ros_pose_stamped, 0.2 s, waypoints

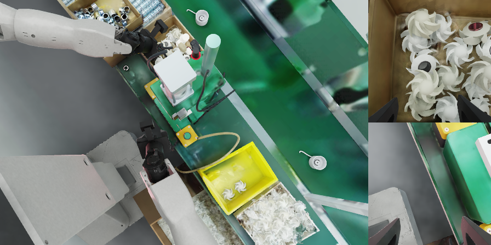R 336 35 132, 20 53 -82, 93 -36 0, 61. L 550 323 90, 50 4 -87, 9 -100 1, 60. Camera 397 -85 1117, 6 9 -99, 82 -58 -1
right_pose: {position: {x: 0.3356, y: 0.0347, z: 0.1320}, orientation: {x: -0.786, y: -0.541, z: -0.245, w: 0.171}}
right_gripper: {position: 0.0611}
left_pose: {position: {x: 0.5502, y: 0.3235, z: 0.0902}, orientation: {x: -0.965, y: -0.047, z: -0.260, w: 0.007}}
left_gripper: {position: 0.0602}

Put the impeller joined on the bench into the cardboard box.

right_pose: {position: {x: 0.3357, y: 0.0345, z: 0.1319}, orientation: {x: -0.786, y: -0.541, z: -0.245, w: 0.171}}
right_gripper: {position: 0.0617}
left_pose: {position: {x: 0.5210, y: 0.3109, z: 0.1232}, orientation: {x: -0.957, y: -0.022, z: -0.290, w: 0.004}}
left_gripper: {position: 0.0608}
